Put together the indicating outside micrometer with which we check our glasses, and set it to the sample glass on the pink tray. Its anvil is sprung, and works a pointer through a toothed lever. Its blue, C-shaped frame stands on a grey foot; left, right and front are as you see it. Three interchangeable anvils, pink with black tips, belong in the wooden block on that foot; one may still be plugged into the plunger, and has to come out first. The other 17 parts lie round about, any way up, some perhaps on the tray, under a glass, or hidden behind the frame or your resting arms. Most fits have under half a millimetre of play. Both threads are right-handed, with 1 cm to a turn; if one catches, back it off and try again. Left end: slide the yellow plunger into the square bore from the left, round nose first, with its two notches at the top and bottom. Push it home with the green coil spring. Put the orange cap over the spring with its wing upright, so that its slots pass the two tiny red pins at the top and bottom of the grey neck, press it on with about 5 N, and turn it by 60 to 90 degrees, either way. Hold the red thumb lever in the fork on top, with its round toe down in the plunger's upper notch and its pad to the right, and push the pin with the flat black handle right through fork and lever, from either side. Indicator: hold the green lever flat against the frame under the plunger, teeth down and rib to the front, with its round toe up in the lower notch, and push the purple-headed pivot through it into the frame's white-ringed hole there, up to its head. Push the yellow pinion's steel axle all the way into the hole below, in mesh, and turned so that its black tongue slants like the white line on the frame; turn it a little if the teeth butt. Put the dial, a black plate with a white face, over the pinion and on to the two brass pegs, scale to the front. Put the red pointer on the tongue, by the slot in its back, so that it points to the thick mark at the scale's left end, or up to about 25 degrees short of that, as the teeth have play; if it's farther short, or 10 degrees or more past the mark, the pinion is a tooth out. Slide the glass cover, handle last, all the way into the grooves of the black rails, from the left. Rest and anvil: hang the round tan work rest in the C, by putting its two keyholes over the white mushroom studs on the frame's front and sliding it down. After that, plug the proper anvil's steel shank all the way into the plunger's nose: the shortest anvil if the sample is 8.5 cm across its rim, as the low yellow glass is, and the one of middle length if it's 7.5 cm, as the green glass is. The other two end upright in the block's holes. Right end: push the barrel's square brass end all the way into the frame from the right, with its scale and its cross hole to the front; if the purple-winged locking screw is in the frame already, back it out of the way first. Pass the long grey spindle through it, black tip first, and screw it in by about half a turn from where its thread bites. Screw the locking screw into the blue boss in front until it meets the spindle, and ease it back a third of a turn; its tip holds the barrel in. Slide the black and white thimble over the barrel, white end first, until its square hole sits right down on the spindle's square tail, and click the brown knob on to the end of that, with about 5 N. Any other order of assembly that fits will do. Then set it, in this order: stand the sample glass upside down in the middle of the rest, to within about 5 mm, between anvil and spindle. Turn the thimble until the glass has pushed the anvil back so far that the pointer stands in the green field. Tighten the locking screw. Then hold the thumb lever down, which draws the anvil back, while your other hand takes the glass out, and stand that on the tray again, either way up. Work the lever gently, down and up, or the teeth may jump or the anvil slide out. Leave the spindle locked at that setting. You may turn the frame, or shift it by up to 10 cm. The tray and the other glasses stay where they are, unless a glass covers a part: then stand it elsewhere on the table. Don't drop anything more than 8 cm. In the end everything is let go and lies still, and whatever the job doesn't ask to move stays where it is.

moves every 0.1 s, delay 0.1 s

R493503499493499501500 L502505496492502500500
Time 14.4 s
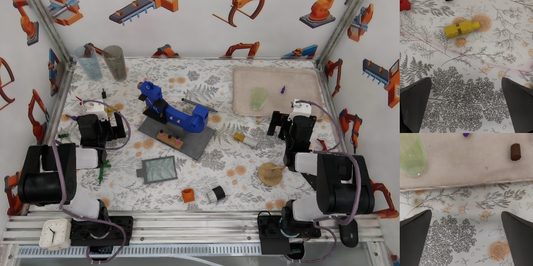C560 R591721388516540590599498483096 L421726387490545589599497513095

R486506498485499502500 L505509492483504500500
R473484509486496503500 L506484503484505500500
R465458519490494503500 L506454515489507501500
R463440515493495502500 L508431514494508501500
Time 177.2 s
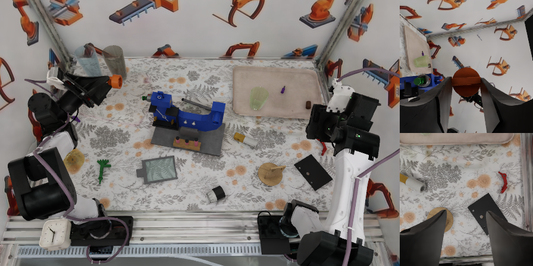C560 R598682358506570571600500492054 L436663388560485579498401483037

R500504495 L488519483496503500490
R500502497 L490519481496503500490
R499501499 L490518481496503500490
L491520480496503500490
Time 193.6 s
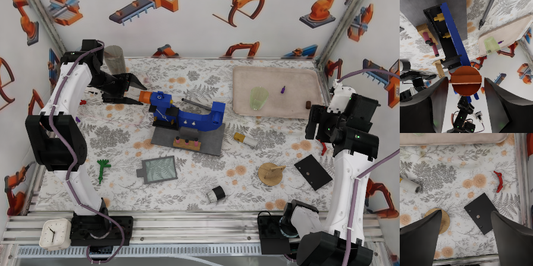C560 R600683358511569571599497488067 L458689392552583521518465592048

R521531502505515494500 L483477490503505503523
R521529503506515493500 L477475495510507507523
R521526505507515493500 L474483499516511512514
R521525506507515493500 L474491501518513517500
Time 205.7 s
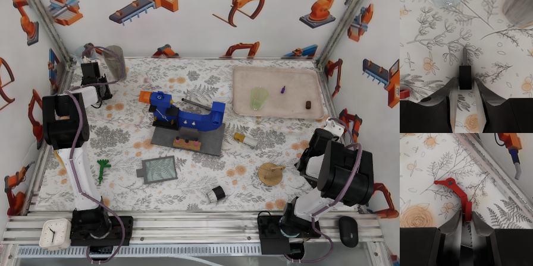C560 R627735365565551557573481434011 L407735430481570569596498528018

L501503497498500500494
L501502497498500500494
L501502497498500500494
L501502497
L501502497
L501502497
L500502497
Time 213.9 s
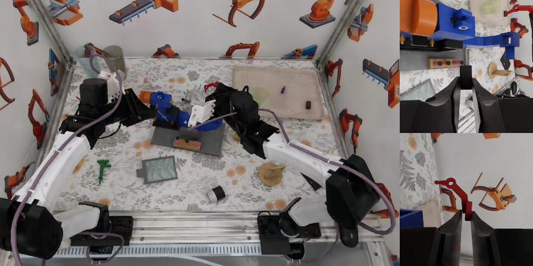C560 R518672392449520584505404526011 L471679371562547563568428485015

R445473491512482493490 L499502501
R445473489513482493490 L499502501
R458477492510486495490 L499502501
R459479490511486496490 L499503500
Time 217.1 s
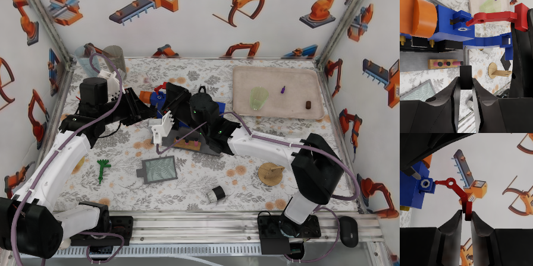C560 R481666386425511565488401504011 L470679371562547563568429486015

R500498501
R501499502
R501500502
R502501502
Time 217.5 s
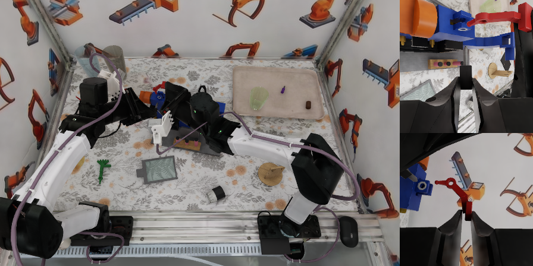C560 R481665386424510565489401503011 L470679371562547563568429486015

R501501501
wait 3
R502504500498501497490
R503508501497501495490
R505507502496501494490
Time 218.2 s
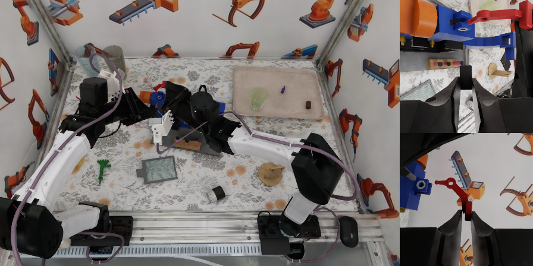C560 R481665386425510565489401503011 L470679371562547563568429486015

R507508503496501492490
R507504503496501494490
R506500502498501496490
R504499499498501497490
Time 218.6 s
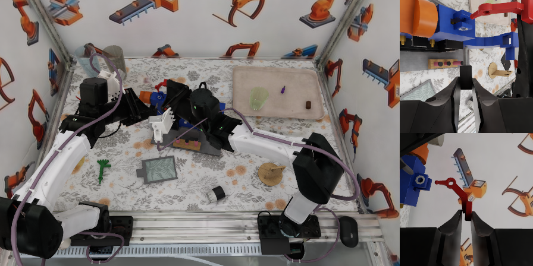C560 R482665388426513566486401504011 L470679371562547563569429486015

R503500498
R503501498
R503501498499500499490
R504505498
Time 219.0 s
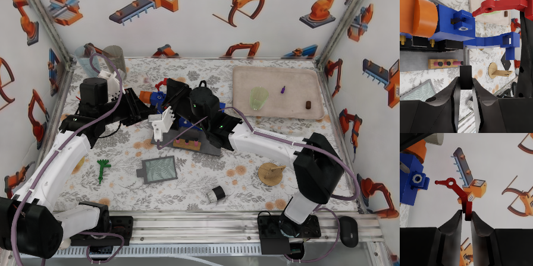C560 R482664388426514566485401504011 L470679371562547563569429486015

R504508498498500498490
R503508497
R503508497
R503508497
R503508497
R503508497
R503508497
R503508497
R503506498
R502502498
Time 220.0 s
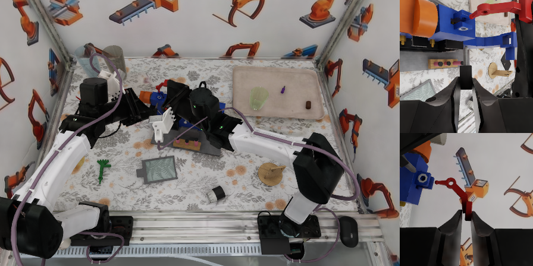C560 R483666388426516566484401506011 L470679371562547562569429486015

R502498499
R501496499
R501495499
R501495499
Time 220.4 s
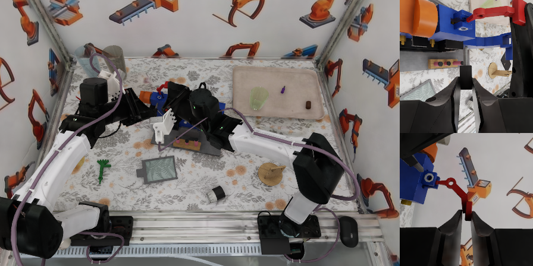C560 R483667388426517566483402506011 L470679371562547562569429486015

R501497499
hold
hold
hold
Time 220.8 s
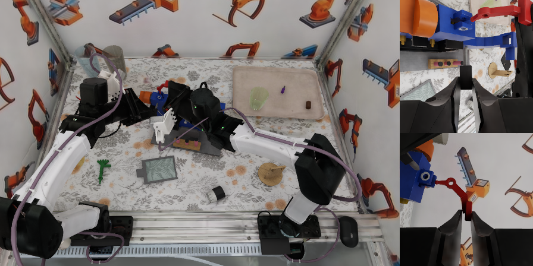C560 R483666387426516566484402506011 L470679371562547562569429486015

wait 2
R499500501
R499499501501500501490
R499500501
R499502501
R499502501
R499502501
R498504501
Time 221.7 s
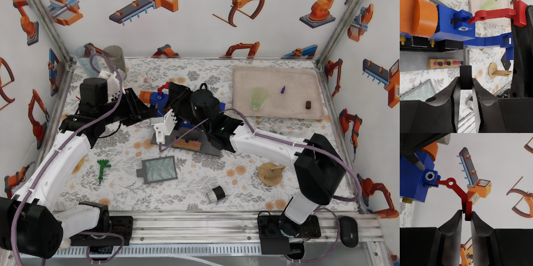C560 R484668387426517566483402506011 L470679371562547562569429486015

R498506501
R498509502
R498512502
R498511502
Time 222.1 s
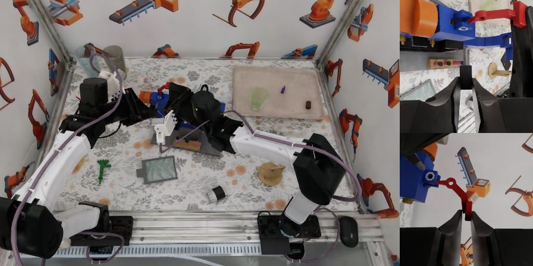C560 R484668387426515566485401505011 L470679371562547562569429486015

R498511502
R497510502
R497510502
R497510502
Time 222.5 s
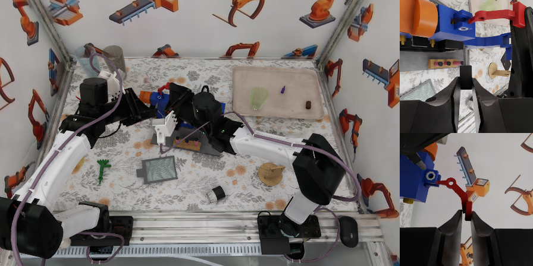C560 R484668387426514566485401504011 L470679371562547562569429486015

R497510502
R497510502
R497510502
R498508501
R499503500
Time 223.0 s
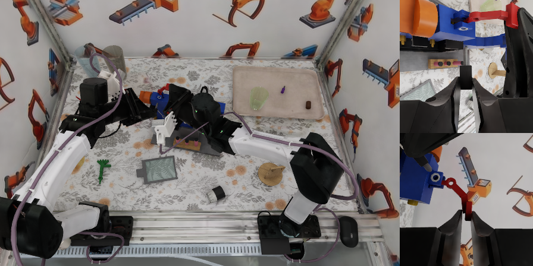C560 R484670387426515566484401505011 L470679371562547562569429486015

R499497500
R499496500
R500496500
R500496500
R500496500
R500497500
R499496500
R500497500
R500496500
R499497500
R499497500
R499500500
R499503500
R499506500
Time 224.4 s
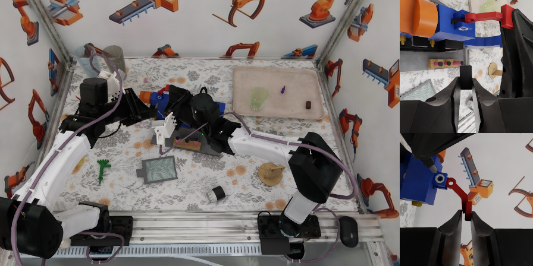C560 R483671388426515566484401505011 L470679371562547562569429486015

R499511500
R500516500499500498490
R500519499498500497490
R500518499498500497490
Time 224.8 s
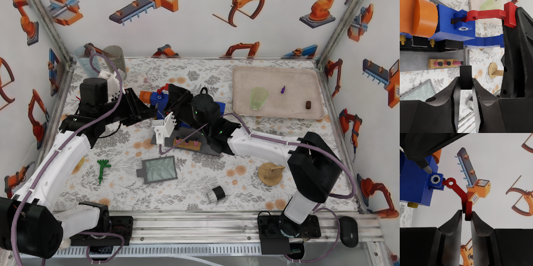C560 R483671388426513566486401504011 L470679371562547562569429486015

R501516499498500497490
R501516499498500497490
R501516500497500497490
R500515500498500497490
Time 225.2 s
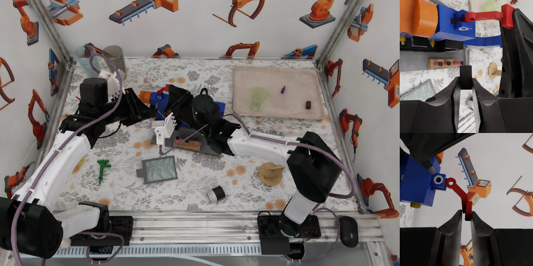C560 R483671388426513566486401504011 L470679371562547562569429486015

R500512500498500497490
R500508499
R501504500
R501503500
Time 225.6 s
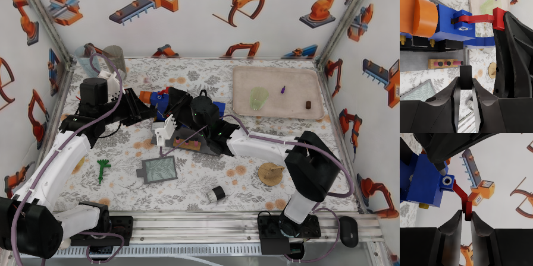C560 R483674388426515566484401505011 L470679371562547562569429486015

R501503499
R501503499
R501503499
R501503500
R501503499
R501503500
R501503500
R500503499
R501503499
R501503499
R501504499
R502505499
R502505499
R502505499
hold
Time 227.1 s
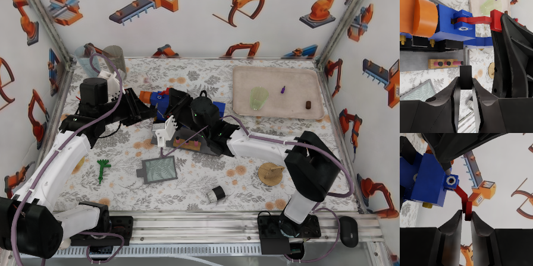C560 R483675387426516565483402505011 L470679371562547562569429486015

hold
R501500500
R501498500
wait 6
L501499504501500499490
L501499507
L502499508
L502499511
L503497513
L503495515
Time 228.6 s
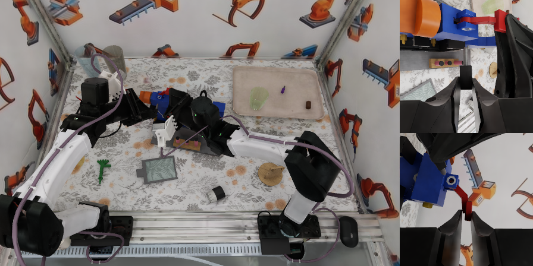C560 R483675387426516565483402505011 L471681371562549561569429487015

L503492516503501499490
L503488515504501498490
L503485514505501498490
L502484511506501498490
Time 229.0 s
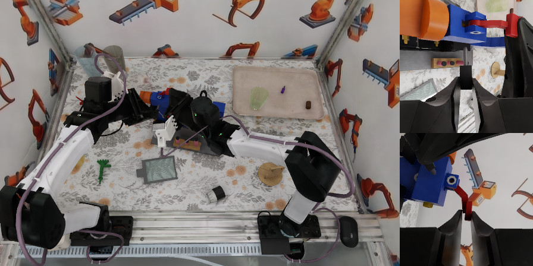C560 R483675387426517565483402505011 L471684373562551560569429490015

L502483511506501498490
L502484510506501498490
L502484510506501498490
L502486508506501498490
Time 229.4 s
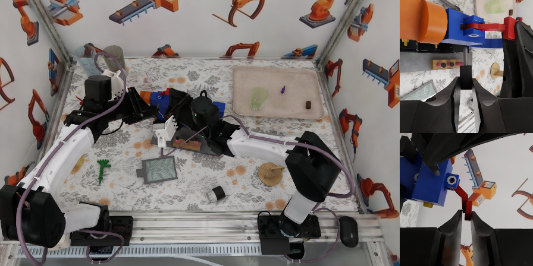C560 R483675387426517565482402505011 L471683374562550561569429489015

L502491505504501499490
L501496503
L501499501
hold
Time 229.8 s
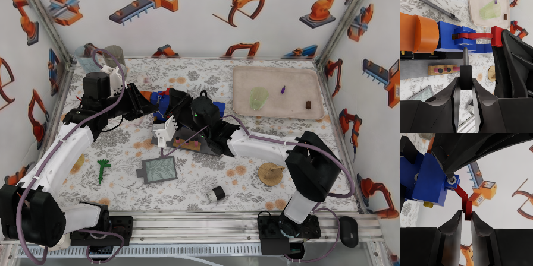C560 R483675387426517565483402506011 L471680376563547562568428485015

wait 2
L499501500
L498501501
L499501501
L499501500
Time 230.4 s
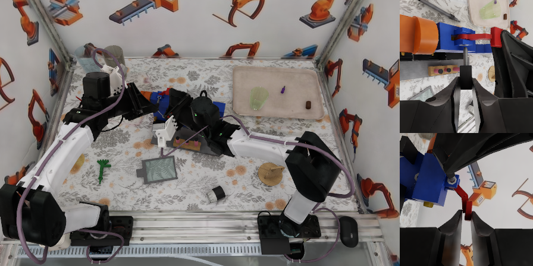C560 R484675387426517565483402506011 L471680376563547562568428485015

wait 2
R500498501
R500497501
R500497501
R500497501
R500497501
R500497501
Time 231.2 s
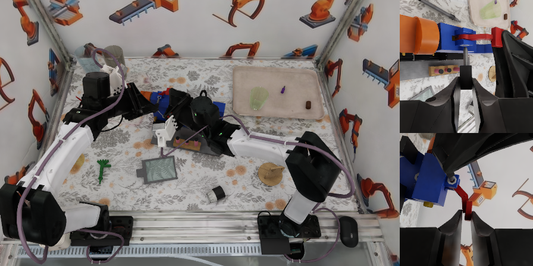C560 R483675387426517565482402506011 L471680376563547562568428485015

R500497501
R500498501
R500498500
R500498500
R500498500
R500498500
R500498500
R500498500
R500498500
R499498500
R500498500 L500500500
R500498500 L500500501
R499498500 L499500502
R500498500 L500501503
R500498500 L500502504
R499498500 L501502506
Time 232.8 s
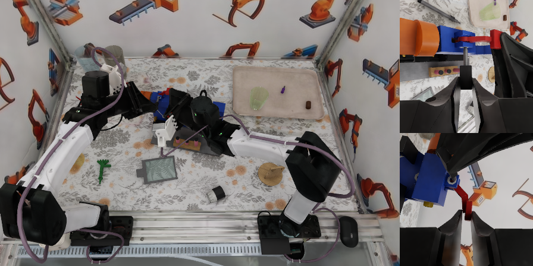C560 R484675387426517565482402506011 L471679377563546562568428485015

L501502508
R500498500 L501501507
L500500505
L500500503
